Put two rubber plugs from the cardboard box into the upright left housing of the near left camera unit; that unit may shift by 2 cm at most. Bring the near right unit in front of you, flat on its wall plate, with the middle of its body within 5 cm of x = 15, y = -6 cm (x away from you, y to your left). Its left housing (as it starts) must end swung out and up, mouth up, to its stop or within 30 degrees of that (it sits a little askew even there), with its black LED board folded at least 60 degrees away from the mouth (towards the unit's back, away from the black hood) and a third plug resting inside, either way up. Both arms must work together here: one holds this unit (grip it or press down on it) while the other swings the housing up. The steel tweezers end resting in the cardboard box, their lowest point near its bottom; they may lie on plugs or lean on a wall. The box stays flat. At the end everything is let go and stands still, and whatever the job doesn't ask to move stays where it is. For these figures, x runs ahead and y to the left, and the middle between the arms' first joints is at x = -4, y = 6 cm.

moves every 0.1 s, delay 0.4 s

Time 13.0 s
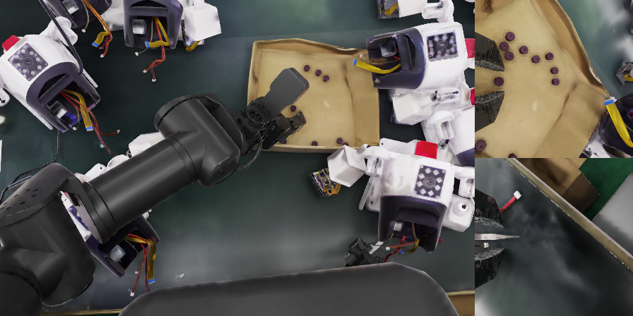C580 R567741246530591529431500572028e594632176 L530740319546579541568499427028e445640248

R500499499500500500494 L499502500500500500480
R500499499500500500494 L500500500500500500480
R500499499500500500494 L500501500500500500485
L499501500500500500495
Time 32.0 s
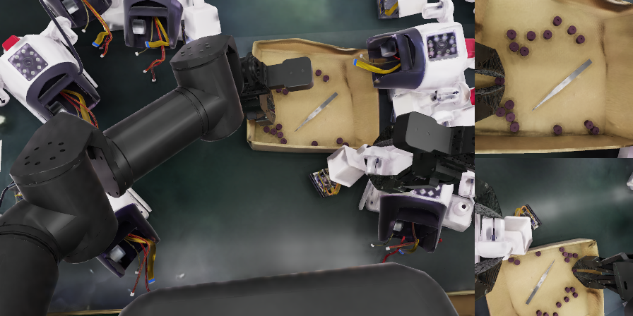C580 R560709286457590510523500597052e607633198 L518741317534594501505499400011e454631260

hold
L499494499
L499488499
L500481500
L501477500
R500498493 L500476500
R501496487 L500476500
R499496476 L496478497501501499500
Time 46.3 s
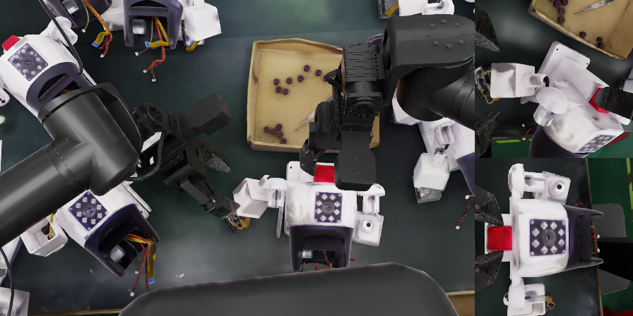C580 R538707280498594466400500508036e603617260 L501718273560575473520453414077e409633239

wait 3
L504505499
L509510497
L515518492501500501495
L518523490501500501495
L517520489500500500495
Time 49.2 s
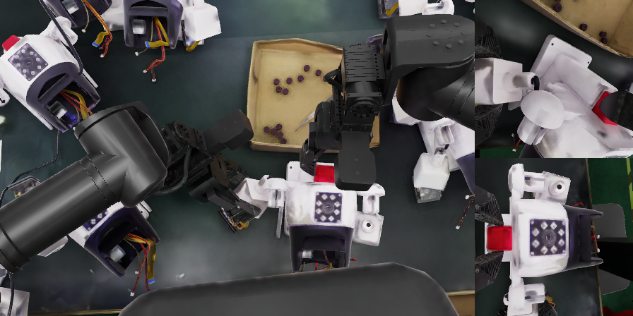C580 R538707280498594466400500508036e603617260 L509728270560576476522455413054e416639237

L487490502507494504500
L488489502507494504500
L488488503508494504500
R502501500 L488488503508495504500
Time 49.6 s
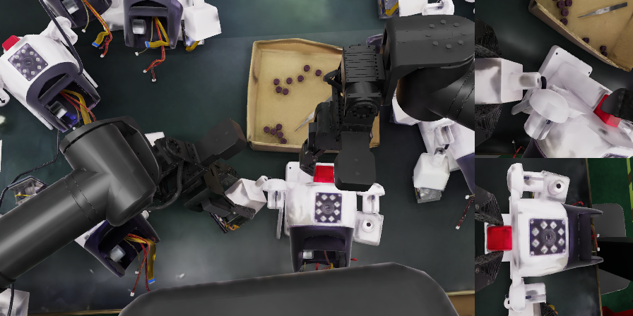C580 R538707280497594466400500508036e603617260 L505726270558581488532464412054e411639231

R502501500 L489486503510495505500
R502500500 L489484503511495506500e496502478
R502501500 L490482503512496506500
R503501500 L492481503513497505505
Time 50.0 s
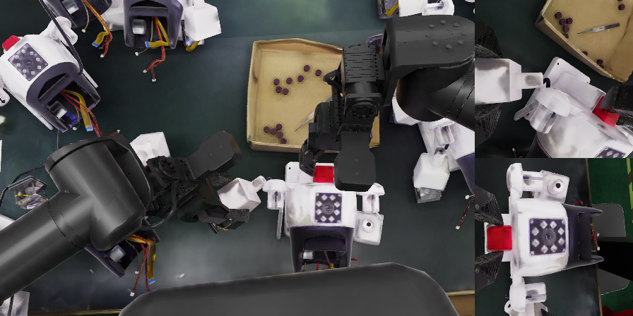C580 R538707280497594466400500508036e603617260 L502721270554584501540476412054e408638224

R503501500 L494481504513499505500
R503501500 L496480504513500505500
R503501500 L498479504513501506500
R503501500 L500479504514503506500
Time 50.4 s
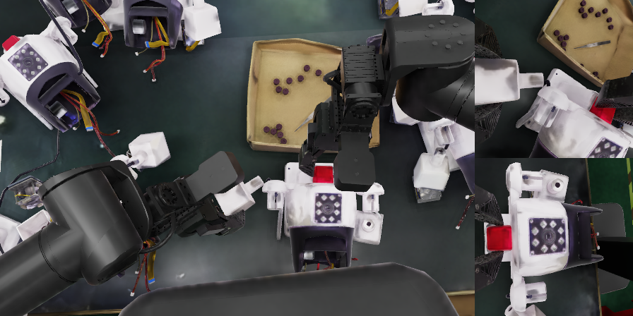C580 R538707280497594466400500507036e603617260 L499715270547587518546493412055e406639217

R503501500 L502483504511503504500
R503501500 L502486504508502503500
R503501500 L501491503504501502500
R503501500 L500495503
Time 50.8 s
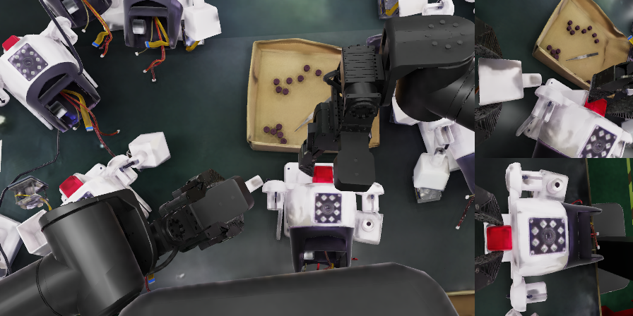C580 R538707280497594466400500507036e603617260 L498708271540586533545512412055e405639214

R503501500 L499498503
R503501500 L499498503
R503501500 L499498503
R503501500 L499498503
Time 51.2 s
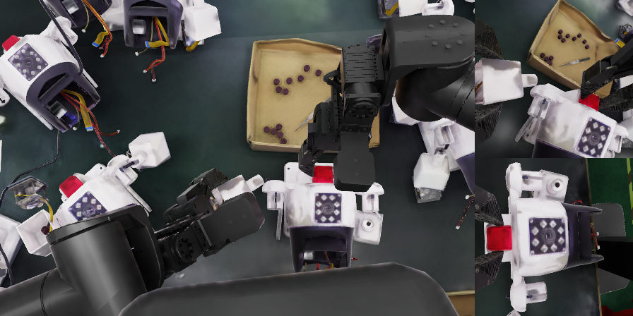C580 R538707280497594466400500507036e603617260 L499704271538584539542522412056e406639214

R503501500 L499498503
R503501500 L499498503
R503501500 L499498503501500500528
R503501500 L499498503501500500528
R503501500 L499499502500500499523
R503501500 L501500498500500499510
R503501500 L501500498
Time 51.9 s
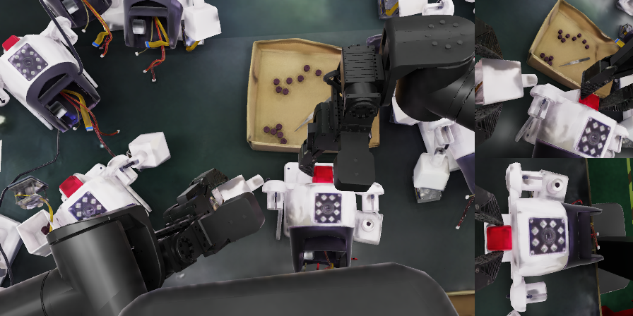C580 R538707280497594466400500507036e603617260 L498704271538584539542522412057e406639214

R503501500 L502500497
R503501500 L501500498
R503501500
R503501500
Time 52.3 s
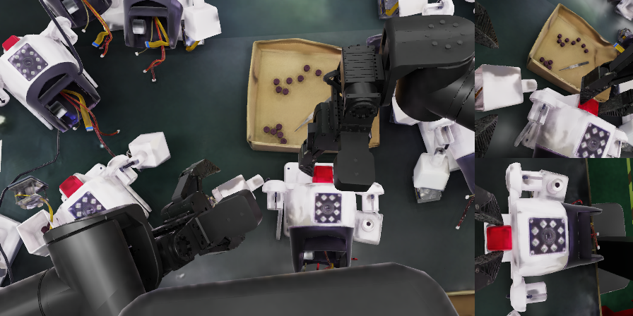C580 R538707280497594466400500507036e603617260 L498704273538583541543523413083e405639214

R503501500
R503501500
R503501500
R503501500 L498504500500500498500
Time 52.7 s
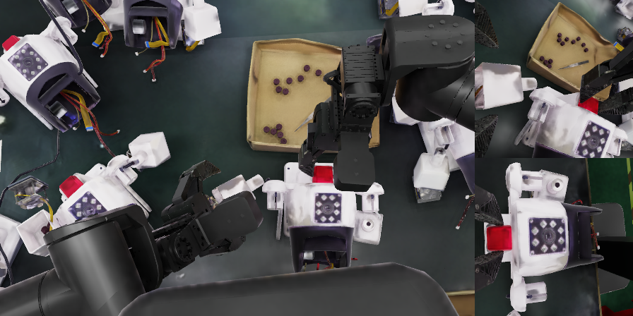C580 R538707280497594466400500507036e603617260 L498704272538583540543523412083e405638214

R503501500 L497508499500500496500
R503501500 L492513498500499496500
R503501500 L491514499500499496500
R503501500 L490515498500499495500
R503501500 L490515499500499495500
R503501500 L490516498499499495500
R503501500 L491514499500500495500
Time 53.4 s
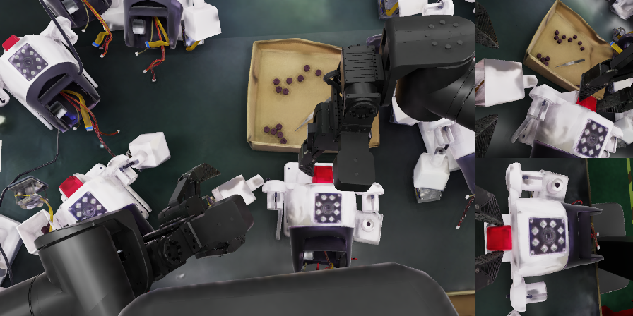C580 R538707280497594466400500507036e603617260 L498706271544580540544520412083e401635211

R503501500 L490514497499502496500
R503501500 L491514496499503497500
R503501500 L492513498499503497500
R503501500 L493514496499504496500
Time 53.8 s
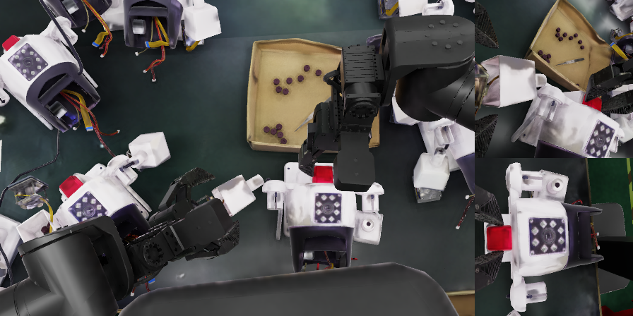C580 R538707280497594466400500507036e603617260 L496711271551576541546516413083e395631208

R503501500 L493512495498508498500
R503501500 L493512492497511500500
R503501500 L496507496498513500500
R503501500 L495507496498513500500
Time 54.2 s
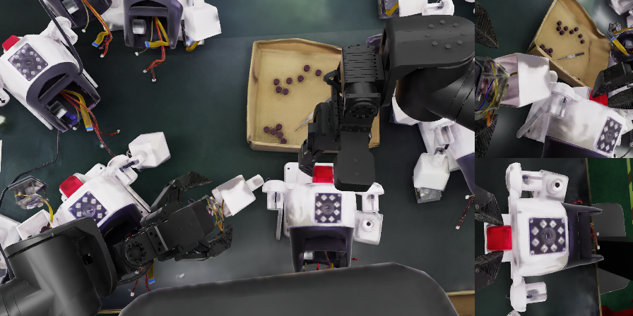C580 R538707280497594466400500507036e603617260 L495715269558573537543512410083e392628207

R503501500 L496505498498513501500
R503501500 L496505497498513501500
R503501500 L498503497498513501500
R503501500 L497505496497513501500
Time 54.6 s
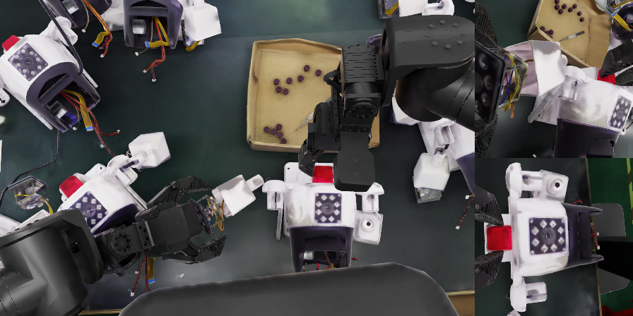C580 R538707280497594466400500507036e603617260 L494718265565573523527507404083e390626210

R503501500 L501495498498511500500
R503501500 L503488500499509500500
R503501500 L505479501500506500500
R503501500 L504475502
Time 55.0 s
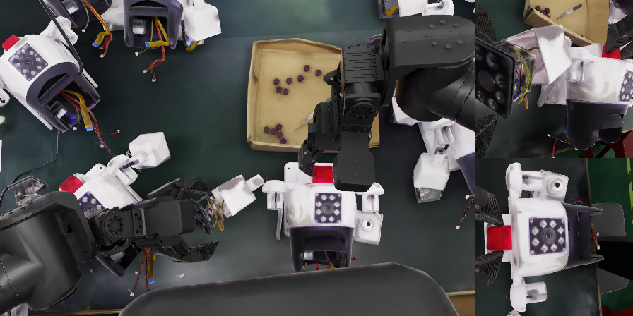C580 R538707280497594466400500507036e603617260 L493720262567574507508502400083e390625214

R503501500 L507471502e496496497
R503501500 L510470502e498498497
R503501500 L515471502
R503501500 L517472502
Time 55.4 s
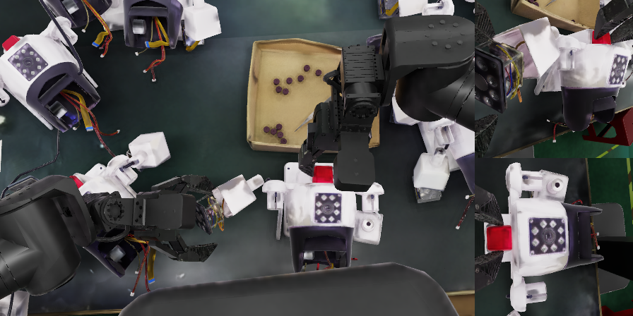C580 R538707280497594466400500507036e603617260 L494714260567574498497500400083e390624217

R503501500 L521473501
R503501500 L523474501
R503501500 L524477501501500502500
R503501500 L523479501501500506500
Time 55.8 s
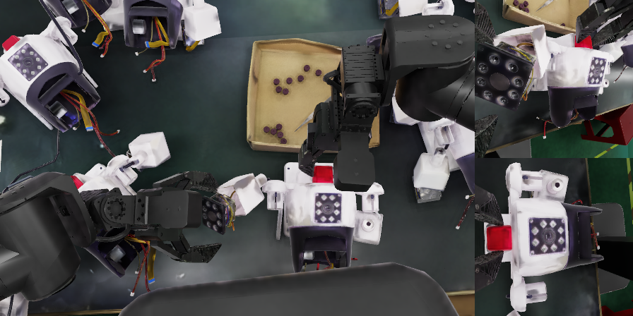C580 R538707280497594466400500507036e603617260 L496705260566575498497500400083e389623217

R503501500 L524481501501501503500
R503501500 L522484501501501500500
R503501500 L514491501
R503501500 L513492501
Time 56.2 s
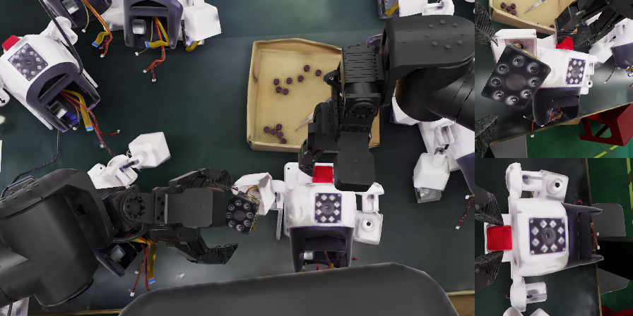C580 R538707280497594466400500507036e603617260 L503698260563577498498500400084e392626220

R503501500 L508495501
R503501500 L504497502
R503501500 L501496502504500500500
R503501500 L500493503507500500500
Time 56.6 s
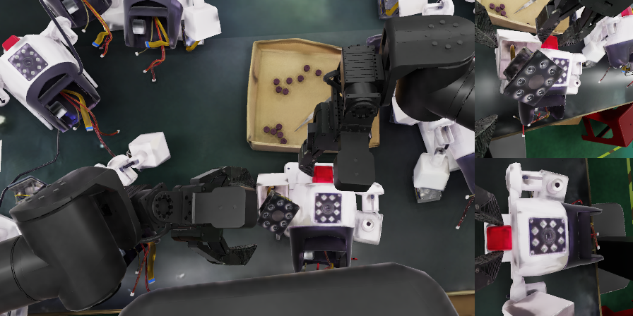C580 R538707280497594466400500507036e603617260 L510693260562579498497500400084e398631225

R503501500 L498487502512500500500
R503501500 L497483503516500500500
R503501500 L506486502514501500500
R503501500 L514491505512501500500
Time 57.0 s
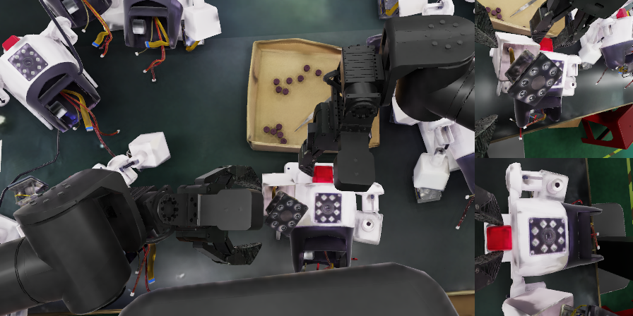C580 R538707280497594466400500507036e603617260 L511691261562578501497504400084e399631225

R503501500 L521494509509501499500
R503501500 L523496509506501499500
R503501500 L515491515502500500500e519512513
R503501500 L507484518498500501500e515507514
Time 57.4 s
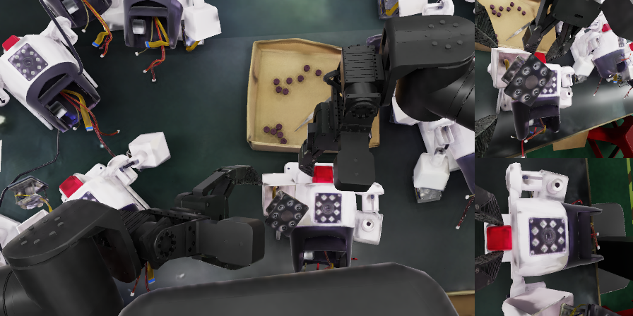C580 R538707280497594466400500507036e603617260 L512686263562577517497524403084e397630224

R503501500 L502482525494499500500
R503501500 L502484529490499500500
R503501500 L500489534488498500500
R503501500 L500492536489497500500
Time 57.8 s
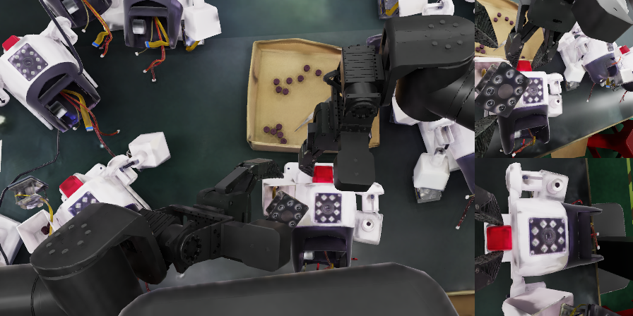C580 R538707280497594466400500507036e603617260 L519683266562576520496529404084e403634229

R503501500 L499495527494498500500
R503501500 L499499521495499500500
R503501500 L500501516494499500500
R503501500 L500501519495498500500
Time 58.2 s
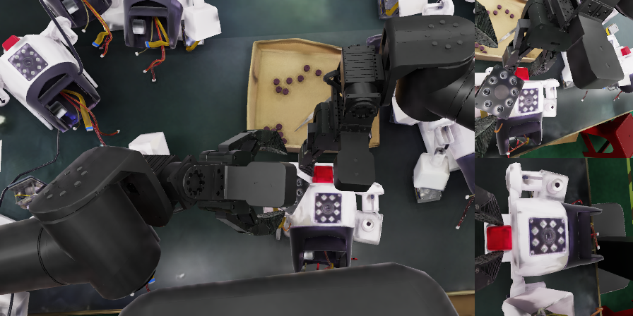C580 R538707280497594466400500507036e603617260 L520679274562578506495512401084e409635237

R503501500 L501501515495499500500
R503501500 L500500512497500500500
R503501500 L500500511498500500500
R503501500 L501501510498499500500
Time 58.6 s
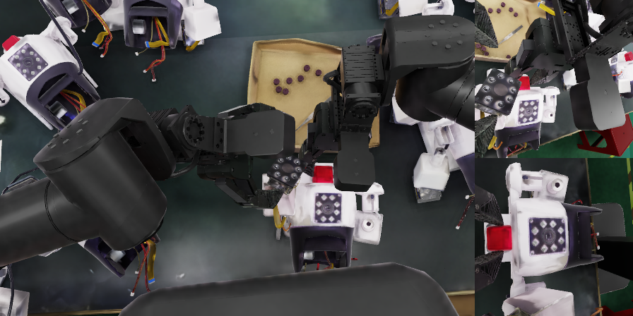C580 R538707280497594466400500507036e603617260 L520679281562579500496502400084e412634242

R503501500 L501501510497499500500
R503501500 L501501509497500500500
R503501500 L500500509
R503501500 L500499506
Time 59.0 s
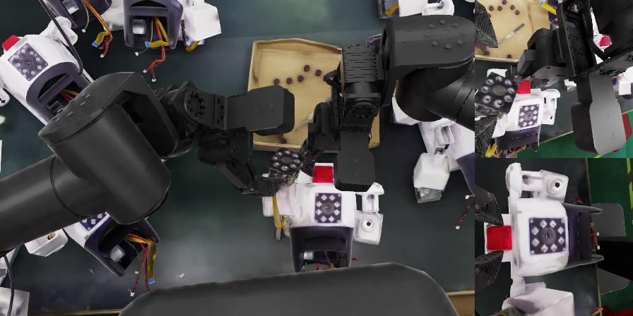C580 R538707280497594466400500507036e603617260 L520680284562579495496497400084e414633245

R503501500 L501499503
R503501500 L501499502
R503501500 L501499502
R503501500 L500499502
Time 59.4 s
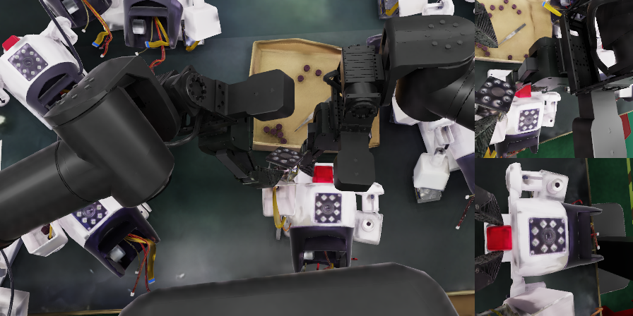C580 R538707280497594466400500507036e603617260 L520680286561579493496494400084e415633246

R503501500
R503501500
R503501500
R503501500
R503501500500500500514 L497496500
R503501500500500500513 L494492499
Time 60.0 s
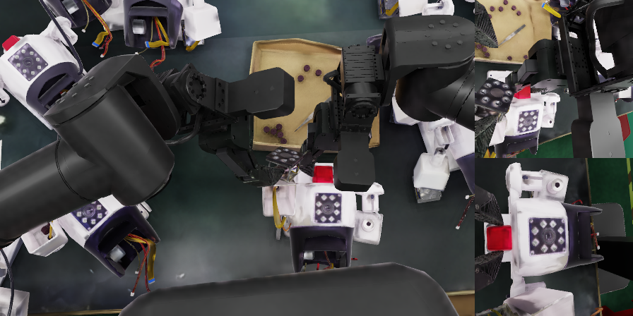C580 R538707280497594466400500507036e603617260 L520680287562579493497494400084e415633247

R503501500500500500511 L484485499
L477480498
R499494503 L468483501
R498489504 L464489501
R499489505 L469495501
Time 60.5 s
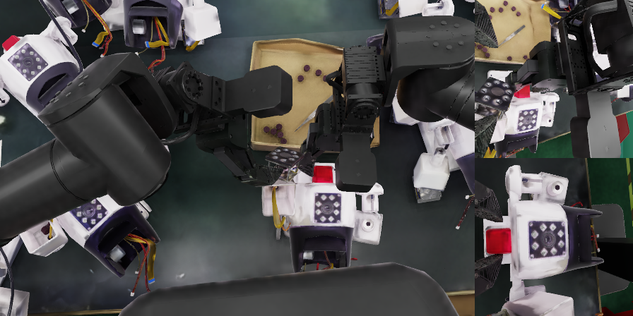C580 R539708279498594466400500507045e604617260 L518678287562578493496494400084e414632246

R497485511501503500500 L469497499
R497481516501505500500 L465497498
R496480518502505501500 L465499500
R497493522504510501500 L465499500
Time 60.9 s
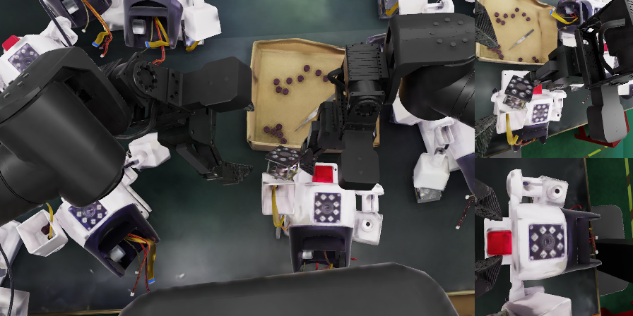C580 R539706280498594465400501507047e604616260 L507672287562578493496494400084e404627243

R496504526505515501500 L464499499
R497505516503510500500 L475500500
R497508516502511500500 L484501500
R495513523504516501500 L488500498
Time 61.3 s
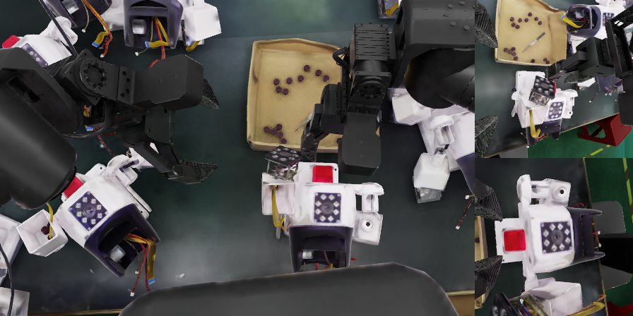C580 R539700286496594467401501515047e605614261 L494670287562578493496494400084e395623237

R495515526505518501495 L490501500
R495515524504518500495 L496502499
R494515525504518500495 L499501498
R493515525505518501500 L499501498
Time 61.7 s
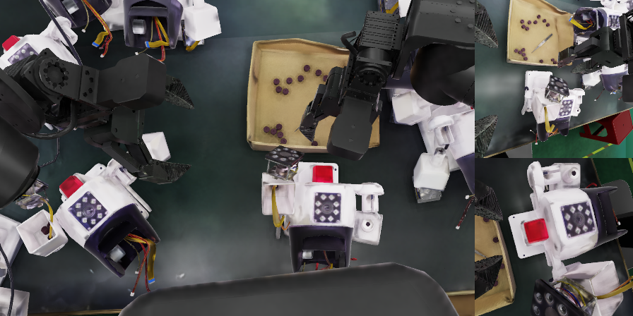C580 R539703294491596473406500533047e605615260 L485669287562578493496494400084e390619232

R494515525505518501500 L499501499
R494516524504517501500
R493516525504517500500
R493515526505518500500
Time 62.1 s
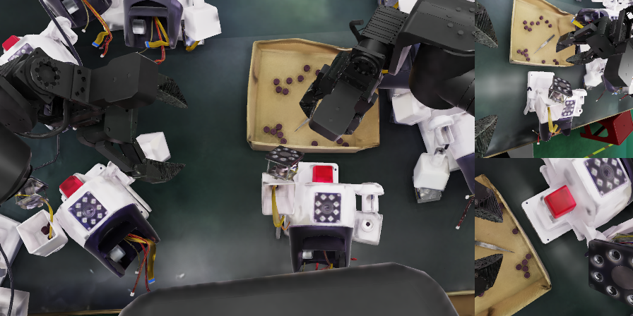C580 R538710305486598483418498557043e604618259 L484670288562578493496494400084e389618231

R492514525505518501495
R493515524505518501495
R493515524505517501494
R492513521504515501500
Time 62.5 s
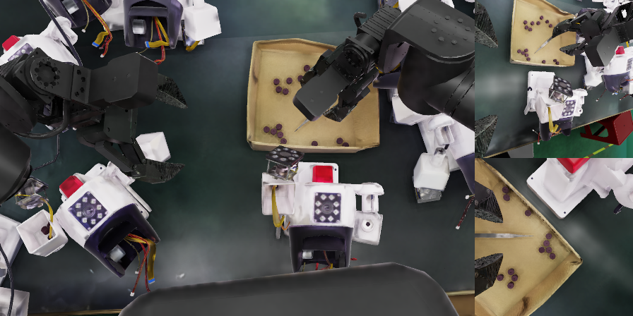C580 R538717316484599494435494576042e600621258 L484670288562578493497494400084e389618231

R493509516502510501500
R493507513502508501500
R495506513503508500500
R495505511502507500500
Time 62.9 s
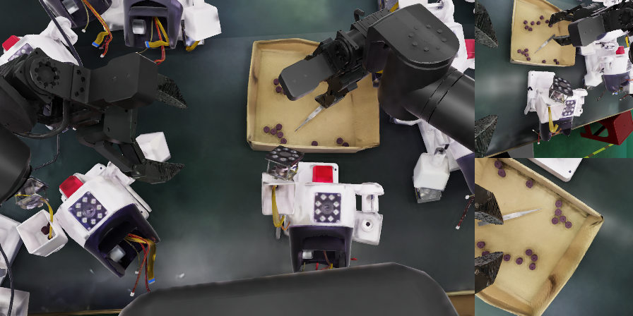C580 R537723326484599505457489589037e595626258 L484670288562578493497494400084e389618231

R494504509502506501500
R495502509502505501500
R496502506501503501500
R496501506501503501500
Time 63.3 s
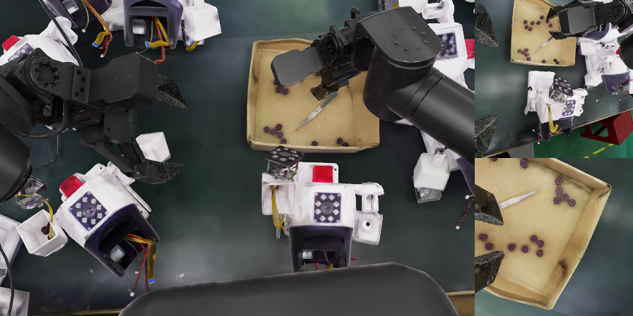C580 R537726331486598510468486594036e590628259 L484670288562578493497494400084e389618231

R496501507502504501500
R495501506502504501500
R496502505501503501500
R496501504
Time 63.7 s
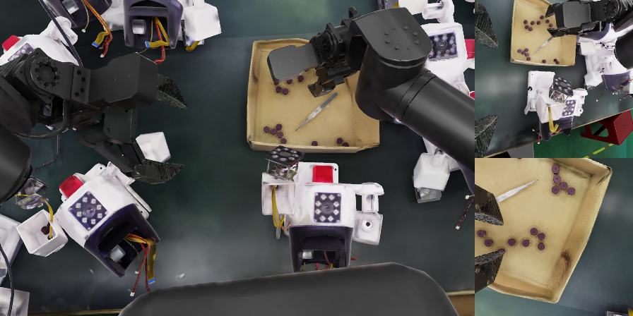C580 R537728333486598512474485595036e587629259 L484670288562578493497494400084e389618231

R496499503
R496498502
R496498502
R496498502
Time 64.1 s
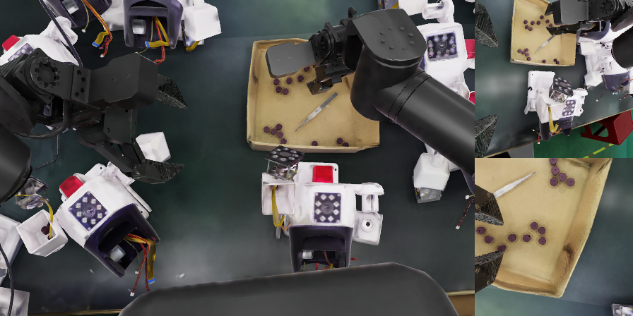C580 R536729335487598514478483596036e586630259 L484670287562578493497494400084e389618231

R497498502
R498499501
hold
hold
hold
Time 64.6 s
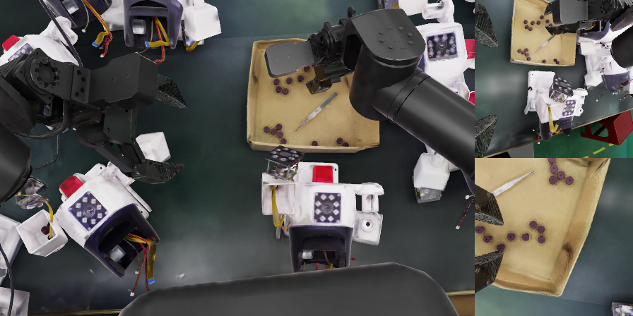C580 R536729335486598514479483596036e585630259 L484670287562578493497494400084e389618231

hold
R499504501
R499509501
R499514501500500499492
R499516500500500499492
R498514500499499500493
R500510500
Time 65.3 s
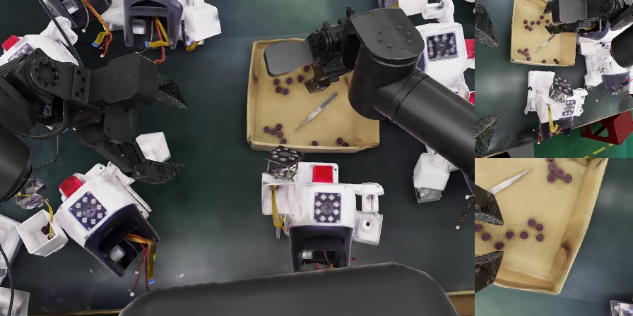C580 R535730336486598515479482596036e584630259 L484670287562578493497494400084e389618231

R501508501
R500507500
R501507500
R501507500
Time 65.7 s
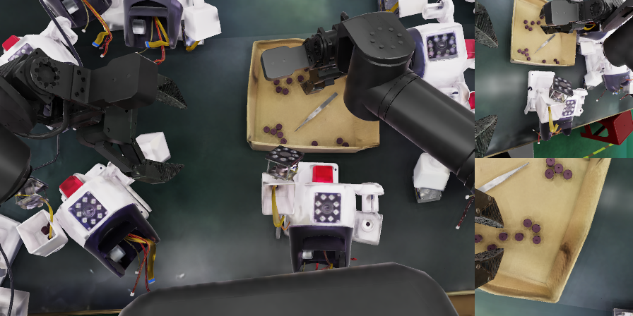C580 R534735336486598514478483596029e581631260 L484670287562578493497494400084e389618231

R501505500
R500504499
R500505500
R501505500
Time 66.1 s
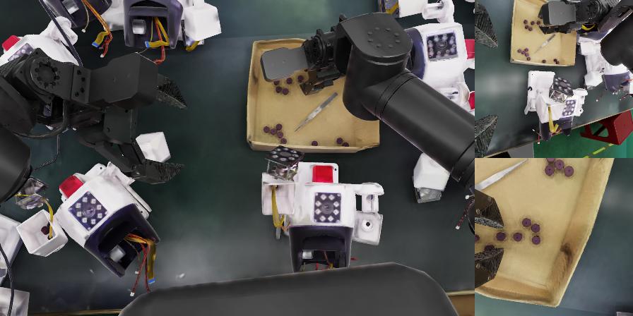C580 R534738336486598514478483596028e579631261 L484670287562578493497494400084e389618231

R501503500
hold
R501500499500500500480
R501500499500500500480
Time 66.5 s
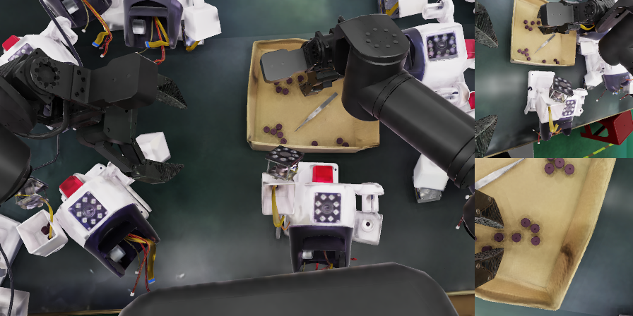C580 R534739336486598514478483596028e577632261 L484670287562578493497494400084e389618231

R502501499500500499485
R502501500500500499495
R502501499
R502501499
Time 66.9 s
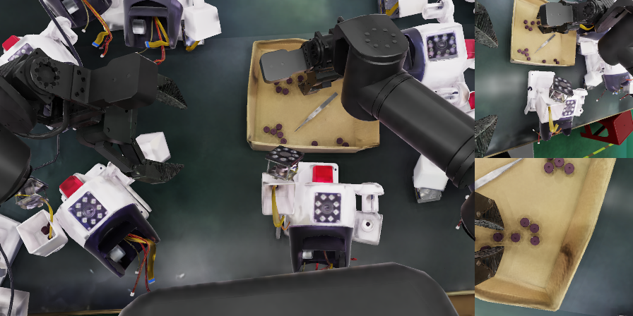C580 R534740336486598514478483596018e577632261 L484670287562578493497494400084e389618231

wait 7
R501494500
R501488500
R498479499
R495474498501498501500
R496474495501496502500
